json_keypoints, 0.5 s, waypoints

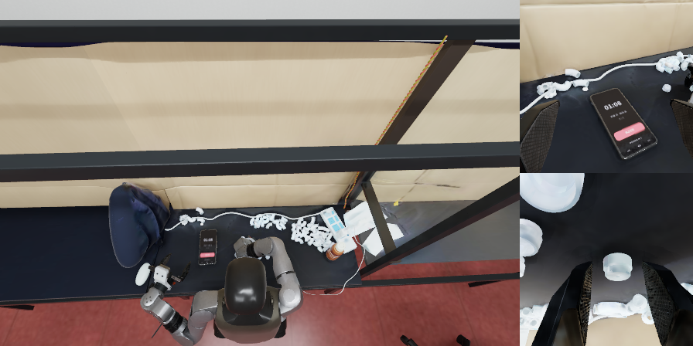R 276 -37 12, 31 -38 -87, 77 64 -1, 35. L 168 273 184, 89 -38 -23, -39 -92 4, 82. Camera -81 -13 1233, 53 -3 -85, -1 -100 2
{"right": {"points": [238.9, 9.1, 117.0, 254.7, -54.0, 12.6, 296.5, -19.1, 12.0]}, "left": {"points": [60.9, 319.6, 212.2, 148.3, 226.3, 186.3, 187.8, 320.5, 182.2]}}

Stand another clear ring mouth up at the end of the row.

{"right": {"points": [238.9, 10.0, 116.9, 265.6, -44.3, 12.3, 286.8, -26.5, 12.2]}, "left": {"points": [60.8, 319.6, 212.4, 148.2, 226.3, 186.5, 187.7, 320.5, 182.4]}}
